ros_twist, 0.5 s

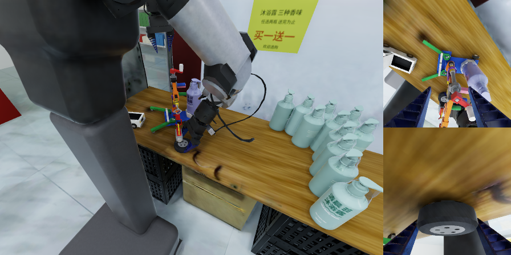R 201 -167 17, -35 35 -87, -71 -70 0, 84. L 447 72 351, 4 -3 -100, 72 -69 5, 59. Camera -279 -440 585, 69 33 -64, 44 -90 1

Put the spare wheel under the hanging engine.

right_twist: {linear: {x: 0.000, y: 0.000, z: 0.000}, angular: {x: 0.00, y: 0.00, z: 0.00}}
right_gripper: {position: 0.101}
left_twist: {linear: {x: -0.004, y: -0.007, z: 0.007}, angular: {x: -0.09, y: 0.07, z: -0.02}}
left_gripper: {position: 0.060}
